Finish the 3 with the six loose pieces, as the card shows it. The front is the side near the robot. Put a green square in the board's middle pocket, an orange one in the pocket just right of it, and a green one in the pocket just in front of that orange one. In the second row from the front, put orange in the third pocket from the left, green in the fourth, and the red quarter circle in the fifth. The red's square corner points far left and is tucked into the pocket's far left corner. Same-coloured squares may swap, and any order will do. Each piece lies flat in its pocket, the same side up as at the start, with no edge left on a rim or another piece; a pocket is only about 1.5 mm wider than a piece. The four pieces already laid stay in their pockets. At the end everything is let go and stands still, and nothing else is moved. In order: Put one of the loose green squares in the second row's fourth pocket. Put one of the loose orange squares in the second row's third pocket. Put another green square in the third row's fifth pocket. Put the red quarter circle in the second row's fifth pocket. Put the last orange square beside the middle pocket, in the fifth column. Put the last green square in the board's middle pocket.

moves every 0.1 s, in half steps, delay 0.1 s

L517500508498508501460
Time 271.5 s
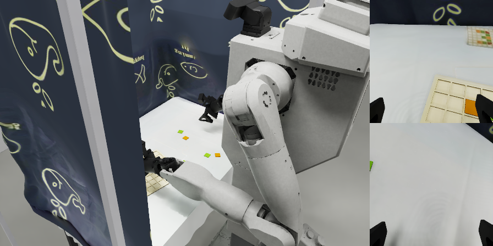C534 R518714590438563547526460588089e639703505 L440711487423536553557502582089e574701400

R497500497 L531504515494514500460
R497500497 L571510533487534499473
L596520543483548498494
L571518527485534498500
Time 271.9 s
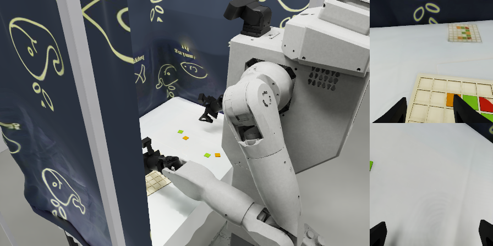C534 R518714590438563547526460588089e639703505 L449711493433538564570505571046e572699393

L566518524484532500500
L544508517490522501500
L573512535487536499500
L582518536482544501500
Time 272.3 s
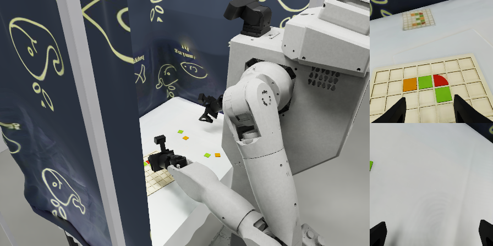C534 R518714590438563547526460588089e639703505 L462714499449545574585510552047e565696381

L571516533487536499500
L566514530486536502500
L581516541482544503500
L617518558481558499500
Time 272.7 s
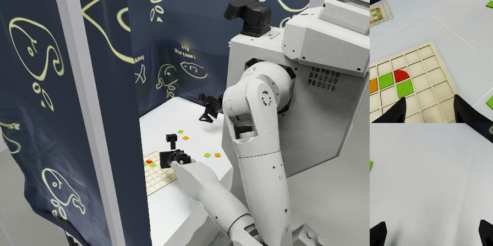C534 R518714590438563547526460588089e639703505 L479719506472554579596513525047e555694373

L601518552480556501500
L592518552480554503500
L598520557480556503500
L607526561480560501500e380522562
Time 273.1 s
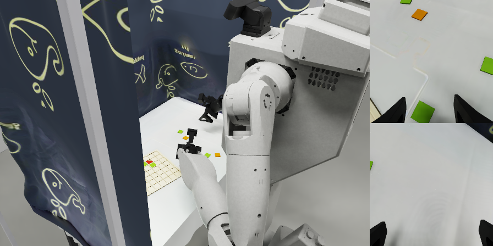C534 R518714590438563547526460588089e639703505 L503722517504564577598512486047e535695372

L602526558480558501500e392524576
L598526557480556503500e399526587
L576526546485546504500e423522578
L556526539488536503500e445518566
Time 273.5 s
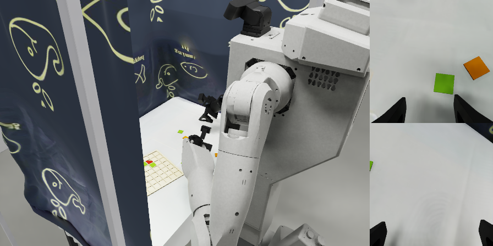C534 R518714590438563547526460588089e639703505 L519726524525571566590508456047e521698381

L521522525494518502500e473512540
L496514516
L493508504
L506508498
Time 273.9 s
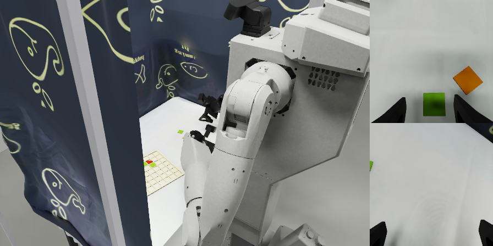C534 R518714590438563547526460588089e639703505 L523729529532574559584507446047e515700389

L506506498
L502504499
hold
hold
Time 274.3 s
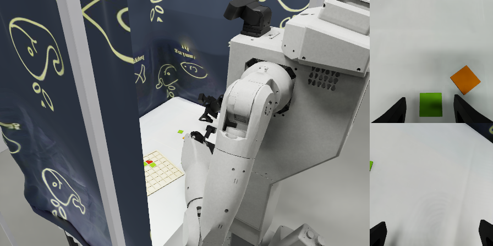C534 R518714590438563547526460588089e639703505 L524730528532574559584507446047e515700388

hold
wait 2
L501512504500498500500
L502524508
L503526503
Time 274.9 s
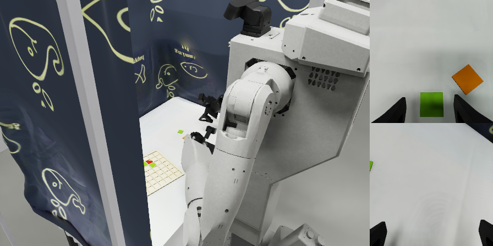C534 R518714590438563547526460588089e639703505 L524732529532574559584507446047e516700388

L505518503
L501512502
L501510502e519504501
L500512500e521506501
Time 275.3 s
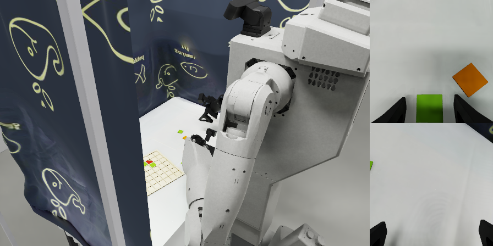C534 R518714590438563547526460588089e639703505 L524735529532574559584507446047e517700389

L500514500
L501512498498498501469
L499512498498498501469
L496512499499498502482
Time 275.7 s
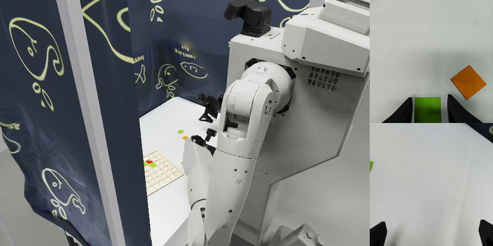C534 R518714590438563547526460588089e639703505 L525735529533573560584507446029e519701389

L495510497497498503492
L495510497497498503492
L495510497499498502492
L495510497
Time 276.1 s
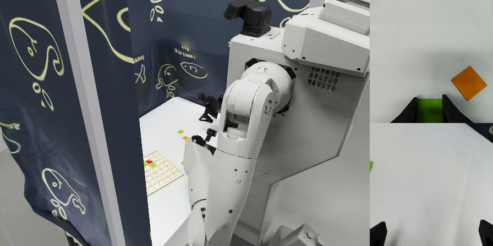C534 R518714590438563547526460588089e639703505 L525735529532573560584507446024e520701389

L496510499
L496510499
L495510497
L495510497
L495510497
L495510497
L495510497
L496510499
L495510497
L495510497
L495510497
L495510497
L495488497
L495468497
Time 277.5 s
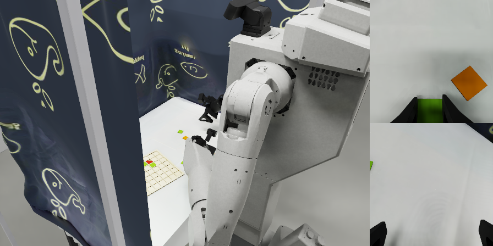C534 R518714590438563547526460588089e639703505 L525735529532573560584507446024e520701389

L483458492500492500490
L476456488506486498490
L441470466510466497490
L429486442511452495490e608482432
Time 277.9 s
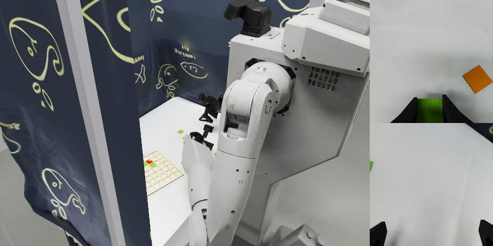C534 R518714590438563547526460588089e639703505 L519728528525572564589510455024e522700386

L423492427514444490490e639476431
L407490421516434492490e659472438
L391486417520426491490e674470452
L381488407522418490490e686468470
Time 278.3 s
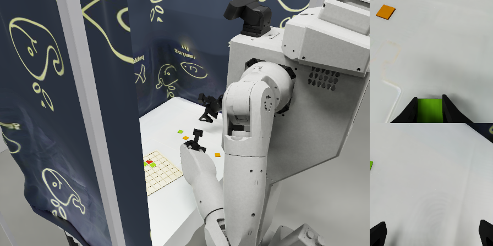C534 R518714590438563547526460588089e639703505 L506728520509568573597510479024e537698378

L372494399522414490490e691468489
L366496392524410490490e692470514
L366498390524408490490e684474539
L373500395522412490490e666482564
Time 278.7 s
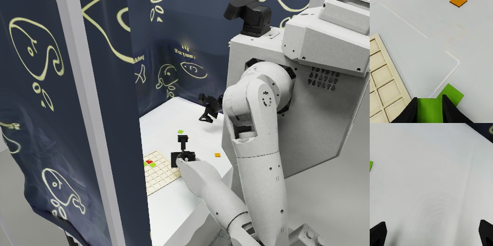C534 R518714590438563547526460588089e639703505 L488726509481560578598507519024e559695377

L392502410520424491490e635488574
L403502422519432493490e609496583
L427504443515448494490e576498569
L455506464511466495490e546500550
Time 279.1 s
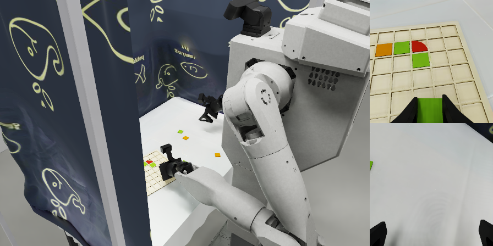C534 R518714590438563547526460588089e639703505 L470726495452553570583500556024e578694386

L488508493506488498490
L501510504
L498504501
hold
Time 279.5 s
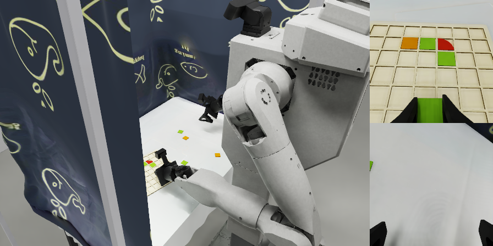C534 R518714590438563547526460588089e639703505 L466729492446551566576497565024e583694392

L499494502
L499494502
L499492502
L498494501
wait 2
L499506498500500500509
L501514498
L501516496500502500500
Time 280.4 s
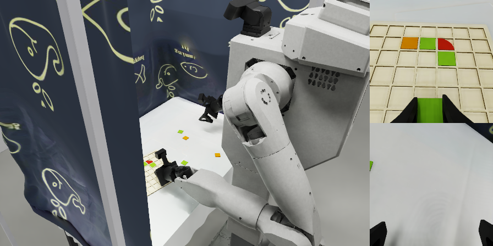C534 R518714590438563547526460588089e639703505 L466729492445551567576497565024e583694392

L503520495
L501516496
L502512491
L503510487
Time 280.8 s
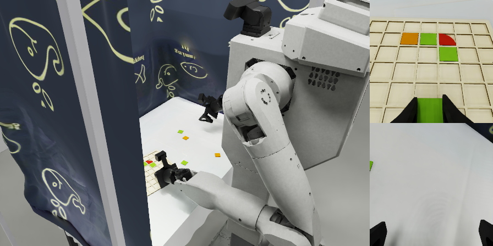C534 R518714590438563547526460588089e639703505 L466731491446551567577497564024e583694391

L501508489
L503508495
L504504499
L502504499
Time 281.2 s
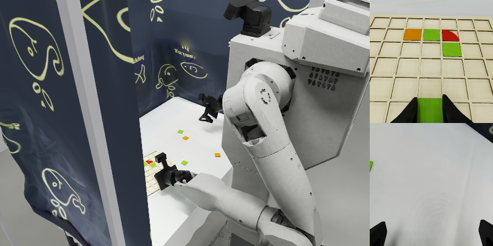C534 R518714590438563547526460588089e639703505 L466732490446551567577497564024e583693390

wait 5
L501500498
L503502497
L501502496
L500500494
L498500494
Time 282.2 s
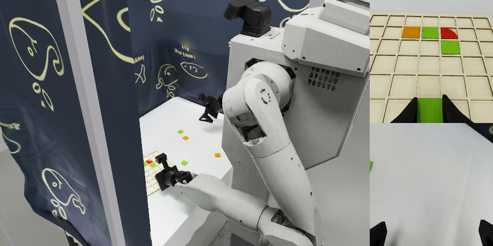C534 R518714590438563547526460588089e639703505 L466732490446551567577497564024e584693390

L499500496
hold
hold
R511492495 L498498499500500500490
R522486490 L494498500
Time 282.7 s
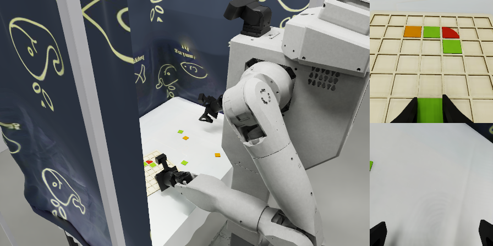C534 R518714590438563547526460588089e640703504 L466732489446551567577497564024e584693389

R549472473 L496500499
R573460462e546470430
R576462459e543466420 L498500501500500500514
R565472462 L498500501500500500507
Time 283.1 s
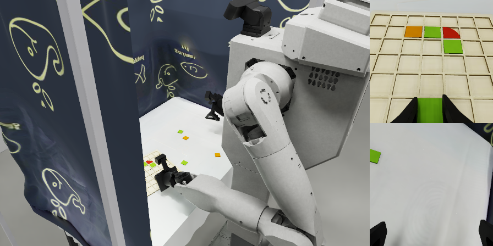C534 R528707585439563548526459587089e647700499 L466732489446551567577497564025e583693389

R539482469 L498488501500500500510
R526488483e505486457 L500478500499500498505
R513492495e484496461 L506474517498508501514
R503498497 L511474534499518502511
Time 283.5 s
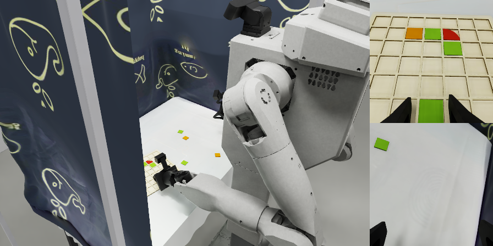C534 R536704580439563547525460588089e651695489 L466730489447552567577497563039e582693389

L529484571493536504506
L517490556493528504500
Re481502482 L522486575491538506500
Re477504477 L529492594487548507500
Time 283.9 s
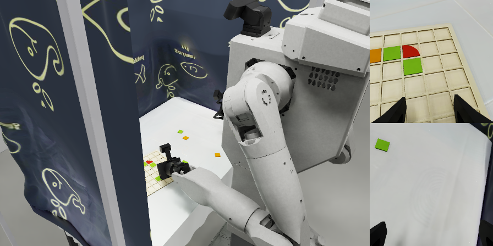C534 R536704580438564547526460588089e649695485 L472727501461553575589500546047e571696385

L550496621485564506500
L532488624485564512500e318536523
L534490630483568513500e304534547
L551496646482576511500e288528574
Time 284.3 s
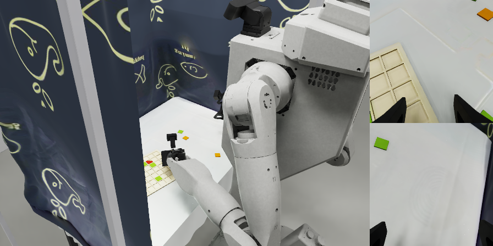C534 R536704580439564547526460588089e647695483 L480727518485559580599504516047e550701386

Re484502486 L559496662478586512500e272522607
Re484502486 L565498677476594512500e254514643
L569500693473604515500e242502683
L572502696471608516500e246490705
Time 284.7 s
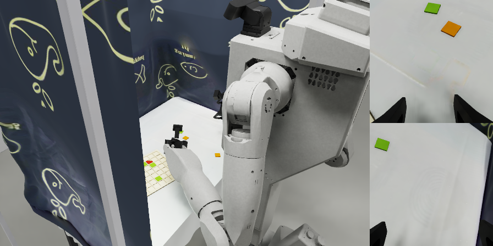C534 R536704580438563547526460588089e645696482 L488727534505562578599506489047e531704394

L573504700471610516500e253478726
L564508680471602516500e277472715
L555512663474594517500e301468705
L542514636475580517500e332468678
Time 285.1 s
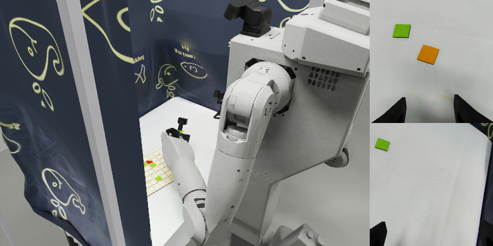C534 R536704580438563547526460588089e645696481 L494728547523566572594505465047e516705406

L531516612479566516500e362470652
L518512586483552515500e389472622
L506508563487538512500e417476592
L497502544492524510500e444482564
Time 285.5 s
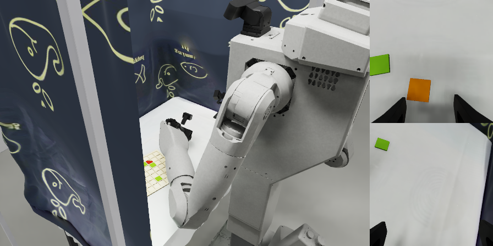C534 R536704580438563547526460588089e645696481 L499731558536572560582505444047e503704420

L491496527498510507500e470488535
L490492511
hold
L506502500
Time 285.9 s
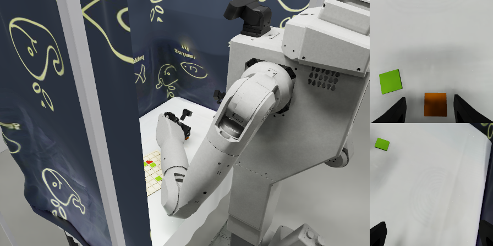C534 R536704580438563547526460588089e645696481 L497730563537574556578508438047e497701427

L504502501
L504500501
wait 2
L504514501
L509526502
L506528500
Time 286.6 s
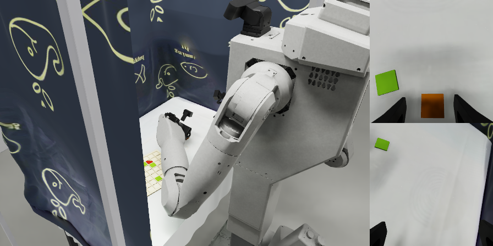C534 R536704580438563547526460588089e645696481 L498731563538574555578507437047e497702427

L504522501
L501512502
L499510502
L497512503
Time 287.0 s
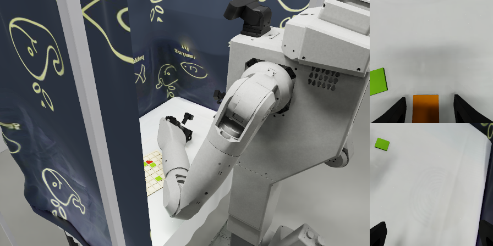C534 R536704580438563547526460588089e645696481 L499735563539574555577506437047e498702426

L497512503
L496512501499500502469
L498512501499500502468
L494510502499498502482
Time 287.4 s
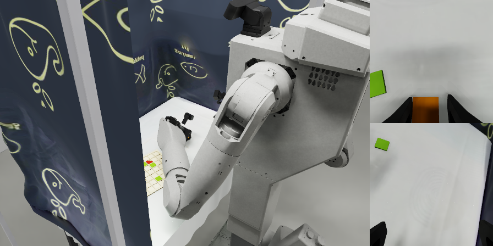C534 R536704580438563547526460588089e645696481 L500735563540573555576507436029e498702426

L494510500499498502492
L494510500499498502492
L494510500499498502492
L494508500
L494508500
L494510500
L494508500
L494508500
L494510500
L494508500
L494508500
L496508499
L496508499
L496508499
L494508500
L496508499
L496488499
L494466500
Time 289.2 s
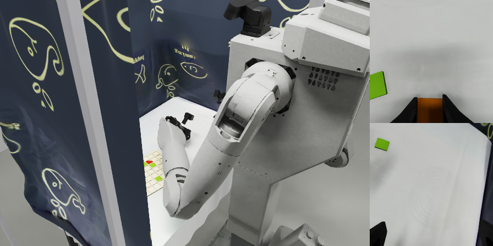C534 R536704580438563547526460588089e645696481 L500735563539574555576507436024e498702426

L488458487502492499490
L487456474505488497490
L469466436509470496490
L464484402513456493490
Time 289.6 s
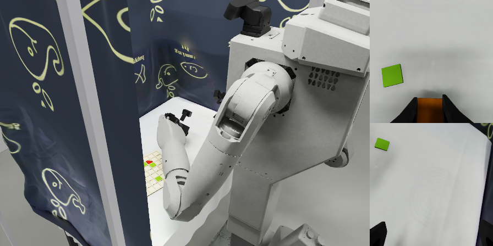C534 R536704580438563547526460588089e645696481 L495729561533573560582509443024e500702423

L463496375514446490490e618516358
L457494360516438490490e643510353
L448488348518428491490e670502352
L435486331520420491490e697492353
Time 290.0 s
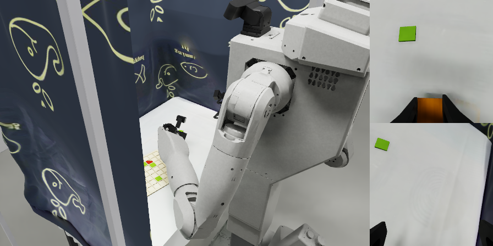C534 R536704580438563547526460588089e645696481 L489728548520569570593510464024e511704408

L426488311522410490490e723482357
L417492292522402490490e748472367
L410492274524394490490e771462382
L403492257526386487490e790450401
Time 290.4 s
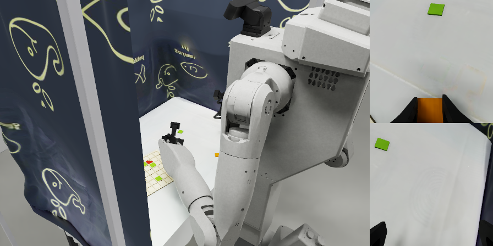C534 R536704580438563547526460588089e645696481 L482728536504564577599509488024e527705397

L395494240528378487490e802440423
L388496221528372487490e808432446
L389500219526374487490e796428468
L394504220524376488490e780426489
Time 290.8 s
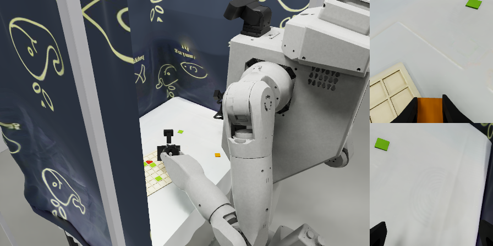C534 R536704580438563547526460588089e645696481 L474727522484557581599505516024e548703391

L410510244520390489490e742432499
L429514275516406490490e700438507
L453518322510430491490e650448506
L478520378507454494490e601462507
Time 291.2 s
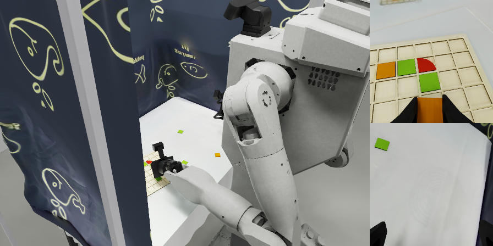C534 R536704580438563547526460588089e645696481 L462727498455551573585499553024e570698390

L500510444505480497490e550480503
L510494499505498497490
L499482513
L496482507
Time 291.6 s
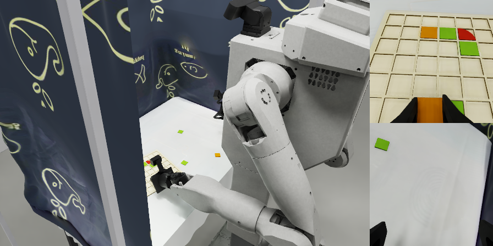C534 R536704580438563547526460588089e645696481 L462732486445552565575497566024e582694391

L498484507
L498484507
L497488505
L499492502
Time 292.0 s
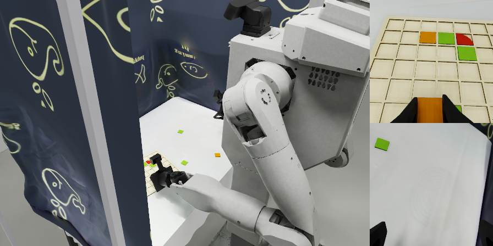C534 R536704580438563547526460588089e645696481 L461730486445551566575496566024e582694391

L498496501
hold
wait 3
L500508500500500500509
L499514498
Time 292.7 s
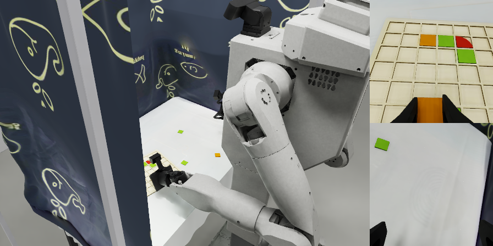C534 R536704580438563547526460588089e645696481 L461729486445551567575496565024e582694391

L499518498
L499516498
L498512492
L499508488
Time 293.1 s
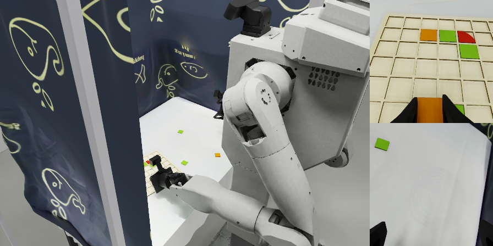C534 R536704580438563547526460588089e645696481 L461732486445551566575495565024e582694391

L499506490
L501506496
L504504499
L504504499
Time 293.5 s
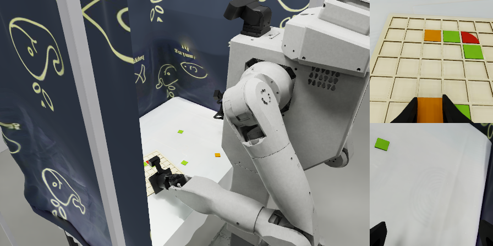C534 R536704580438563547526460588089e645696481 L460732485445551566575496566024e582694391

L502504499
L502504499
L501504498
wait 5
L501498496
L500498494
L500498494
hold
hold
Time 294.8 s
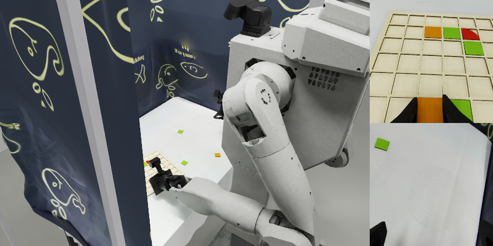C534 R536704580438563547526460588089e645696481 L461733484445551567575496565024e582694390

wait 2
L498500501501500502490
L494500502
L496500501
hold
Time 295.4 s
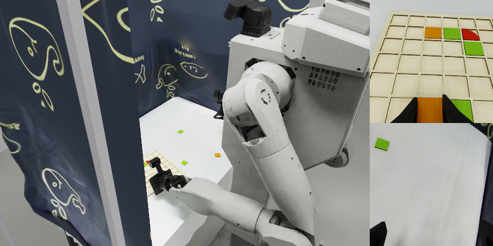C534 R536704580438563547526460588089e645696481 L460732484445550567576496565024e582694390

L498502501500500500514
L498502501500500500507
hold
hold
